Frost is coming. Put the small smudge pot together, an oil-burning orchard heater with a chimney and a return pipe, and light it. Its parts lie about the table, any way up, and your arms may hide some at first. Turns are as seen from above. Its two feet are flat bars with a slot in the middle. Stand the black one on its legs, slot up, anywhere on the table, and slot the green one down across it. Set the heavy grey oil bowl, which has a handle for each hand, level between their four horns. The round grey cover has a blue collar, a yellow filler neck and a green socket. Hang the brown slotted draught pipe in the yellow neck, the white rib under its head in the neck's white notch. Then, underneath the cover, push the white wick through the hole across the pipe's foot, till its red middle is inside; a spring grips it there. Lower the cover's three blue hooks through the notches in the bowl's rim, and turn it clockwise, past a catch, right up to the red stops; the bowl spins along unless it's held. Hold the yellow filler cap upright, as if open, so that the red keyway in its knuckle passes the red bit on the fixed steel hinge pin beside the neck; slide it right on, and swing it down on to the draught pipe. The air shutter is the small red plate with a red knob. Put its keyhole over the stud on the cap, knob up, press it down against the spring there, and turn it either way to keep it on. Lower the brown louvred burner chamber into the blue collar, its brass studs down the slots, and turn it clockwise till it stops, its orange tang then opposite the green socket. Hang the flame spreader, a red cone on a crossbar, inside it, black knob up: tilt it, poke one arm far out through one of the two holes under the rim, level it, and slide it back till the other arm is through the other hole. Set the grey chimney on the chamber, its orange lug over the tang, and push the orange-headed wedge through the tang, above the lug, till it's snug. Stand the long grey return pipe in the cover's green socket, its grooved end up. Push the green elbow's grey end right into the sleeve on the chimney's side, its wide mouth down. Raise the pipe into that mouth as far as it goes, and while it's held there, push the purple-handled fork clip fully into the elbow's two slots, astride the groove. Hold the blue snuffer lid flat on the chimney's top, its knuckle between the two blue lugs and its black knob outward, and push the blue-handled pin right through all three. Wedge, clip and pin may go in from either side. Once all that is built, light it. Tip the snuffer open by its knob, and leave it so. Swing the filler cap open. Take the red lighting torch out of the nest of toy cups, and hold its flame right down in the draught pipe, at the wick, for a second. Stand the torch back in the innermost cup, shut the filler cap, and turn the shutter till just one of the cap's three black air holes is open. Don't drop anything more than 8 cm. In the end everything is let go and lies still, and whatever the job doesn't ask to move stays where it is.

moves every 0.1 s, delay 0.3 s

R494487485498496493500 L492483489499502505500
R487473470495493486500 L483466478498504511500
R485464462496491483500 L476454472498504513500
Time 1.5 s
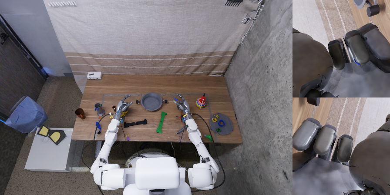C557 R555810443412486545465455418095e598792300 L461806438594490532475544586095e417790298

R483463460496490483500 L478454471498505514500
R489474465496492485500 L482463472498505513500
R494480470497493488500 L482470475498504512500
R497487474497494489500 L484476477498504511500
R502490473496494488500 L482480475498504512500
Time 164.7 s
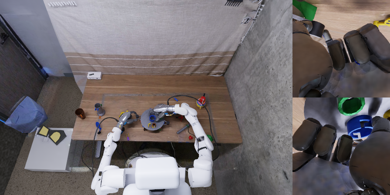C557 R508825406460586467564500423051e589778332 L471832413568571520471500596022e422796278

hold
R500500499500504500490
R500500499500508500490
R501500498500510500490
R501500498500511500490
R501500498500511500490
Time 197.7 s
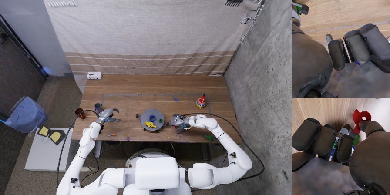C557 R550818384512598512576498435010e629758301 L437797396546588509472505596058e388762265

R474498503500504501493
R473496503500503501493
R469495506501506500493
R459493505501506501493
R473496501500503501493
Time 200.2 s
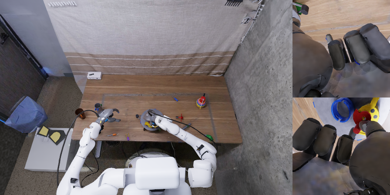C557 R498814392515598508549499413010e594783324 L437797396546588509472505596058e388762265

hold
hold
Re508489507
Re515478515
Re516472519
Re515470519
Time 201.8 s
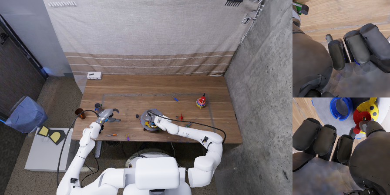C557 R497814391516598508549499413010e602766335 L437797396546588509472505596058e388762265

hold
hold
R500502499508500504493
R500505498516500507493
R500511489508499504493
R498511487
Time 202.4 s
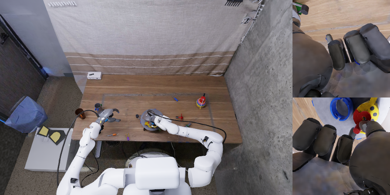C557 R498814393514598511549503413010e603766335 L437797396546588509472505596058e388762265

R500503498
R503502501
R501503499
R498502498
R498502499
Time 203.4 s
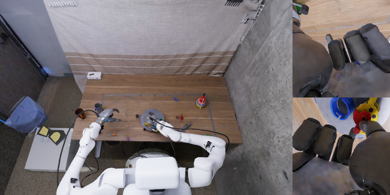C557 R498816391509597521549515414010e607769329 L437797396546588509472505596058e388762265

R500502501
R499502499
R500502499
R501503499
R500503500
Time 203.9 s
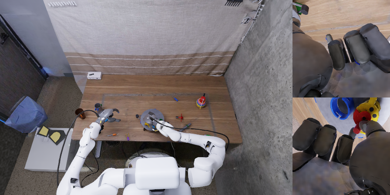C557 R497816391509597521549515414010e607770329 L437797396546588509472505596058e388762265

R500504500
R500504500
R500503500
R500502500
R500502499
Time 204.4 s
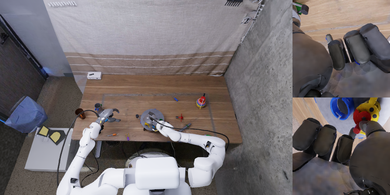C557 R497817391509597522549515414010e606770329 L437797396546588509472505596058e388762265

R500502499
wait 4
R500502500
R499503500
R499503500
R500502500
R499502499500493500493
R499502498500485500493
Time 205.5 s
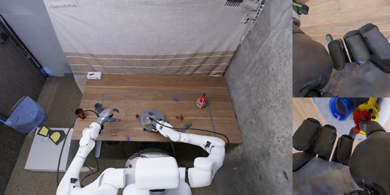C557 R497818391509597521549514414010e607770329 L437797396546588509472505596058e388762265

R501502498500483500493
R501502498500483499494
R501502498500482499494
R502502498500482500494
R502502498500482500494
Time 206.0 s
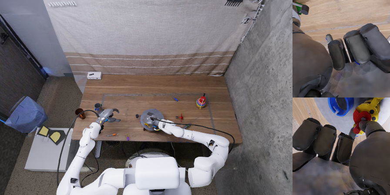C557 R496818390504597523565515425010e611764329 L437797396546588509472505596058e388762265

R502502498500482499494
R502502498499483499494
R502502498499483499494
R502502498500482500494
R502502498500482500494
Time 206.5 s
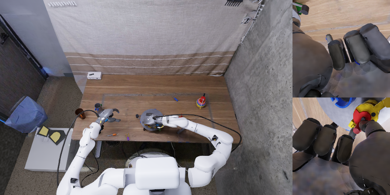C557 R496818389497597524586515451010e613756333 L437797396546588509472505596058e388762265

R502502498500482499494
R502503499500483499494
R502502499499483499494
R502502498499482499494
R502502499499490500522
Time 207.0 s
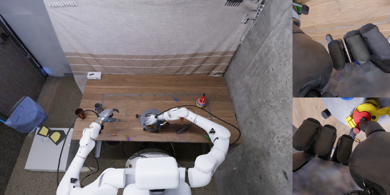C557 R497818388489597522597515481010e608751340 L437797396546588509472505596058e388762265

R501502500499498500522
R501502500500500500514
R503505499
R504505499
R504505499
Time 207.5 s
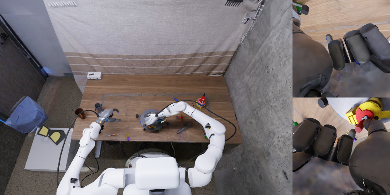C557 R497817387485597519599516499024e602748346 L437797396546588509472505596058e388762265

R504505499
R504505499
R503505499
R503505499
R504505499
R504505499
R503505499
R503505499
R504505499
R504505499
R503505499
R503505499
R504505499
R504505499
R505494498 L486503504497496504515
R507484496 L472505509495493508515
R504476497 L468503512495493509507
R506472504501504504508 L468502513495493509510
R510471510500507507508 L466503513494492509509
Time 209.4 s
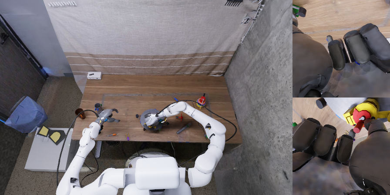C557 R498817386486597518599514499025e603748345 L434799397543590507469508595068e387761266

R512473513500508507500 L468504512494492509505
R511474514500509508510 L468504512494492509509
R513475516500510509509 L467505512494493510508
R513478517499510509505 L467504512494493509500e499495519
R513478516499510509507 L467504512494492509500e501500520
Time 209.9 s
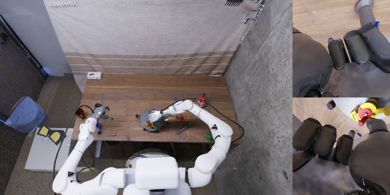C557 R503805389481596518597521489034e611745341 L417802402528596501454512588082e384754273

R514477516499511509507 L469503514495492508500
R514478516499510509500 L469503514495493509500
R513480515499510508505 L467503513494492509500
R514482515499511508505 L466504513494492509500e504506525
R514483514499511508500 L467502514495493509500e507514523
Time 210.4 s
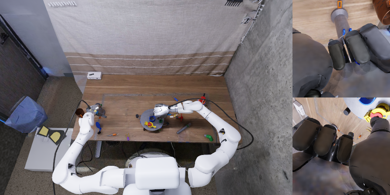C557 R511796397470593520589534471046e619743333 L401805407514599493441514579087e383750283

R514485512498511508505 L471504514495492507500
R514486512498511507505 L469504514495492508500
R514487511498511506500 L470503514495492508500
R514488510497511506505 L470503514494492508500
R515490509497511506505 L469504514494492508500
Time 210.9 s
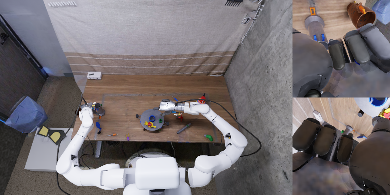C557 R518789404463590522577544453052e625742325 L383808411499598482428512569087e384751295

R515492509497511506500 L470503514495493508500e514508529
R514493507497511506500 L470504513494493508500
R514494507496512505500 L469505513494492507500
R514494506496511505500 L469504513494492507500
R514495505496511505500 L469504513494492508500
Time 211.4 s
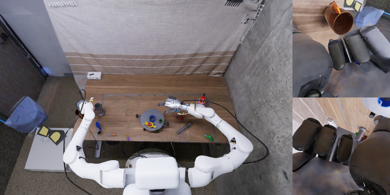C557 R526785409459588524561547435057e630740317 L366811416488595470418507557087e389754309

R516496504495511505500 L468504514494492509500
R515497503495511504500 L470504513494492508500
R518499503494513504500 L483500508497495504500
R521499502492515505500 L495497504
R524502499491516505500 L498497502
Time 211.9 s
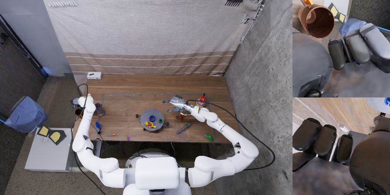C557 R534784412457587525542544420057e633738310 L350815421480588457410501544087e398754325

R525502498492516505500 L499498501
R528502495490517505500e500506470 L500499501
R533504493487519505500e499505467
R538506489485521505500e499499465
R541509485483522506500e498514460
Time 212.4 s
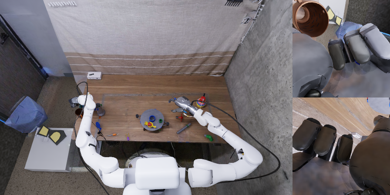C557 R544786413456587523519534408057e635738301 L347815423479587455409500542087e402753330

R542511482483522506500e497526458
R540511481484520505500e496531461
R532506485489515504500
R514496496497506502500
R508497498498503501500
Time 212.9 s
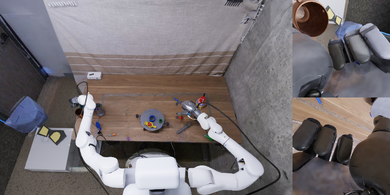C557 R558793408456589514492512401057e635744289 L347815423479587455409500542087e402753330

R509501496496504501500e495518492
R510502496496505501500e494521491
R505498498498504502500
R504498499499503501500 Le497496500
R505499499499503501500 Le497495500
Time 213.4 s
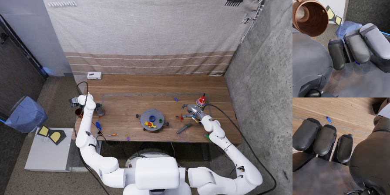C557 R567796403456589509480500402057e634752281 L347815423479587455409500542088e402753330

R505500498499503501500 L499498500
R506500498498503501500
R504499498
R502497500e498507498
R501496501e498507499
